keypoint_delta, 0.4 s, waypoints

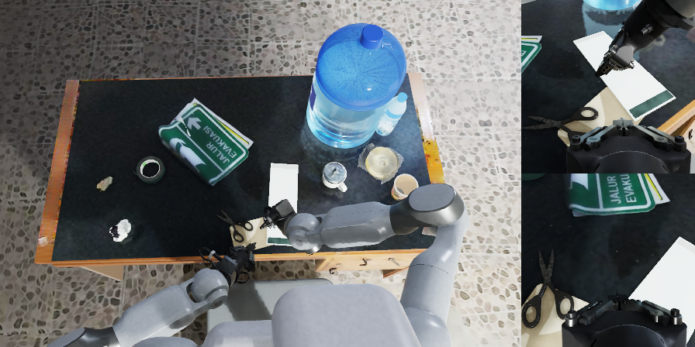R 13 1350 391, -36 82 44, 78 0 63, 0. L -20 1321 265, 40 70 59, 82 0 -57, 0. Camera 1381, 0 93 36, 100 0 0

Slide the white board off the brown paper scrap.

R503521498500500499500500499 L500500500500500500500500500
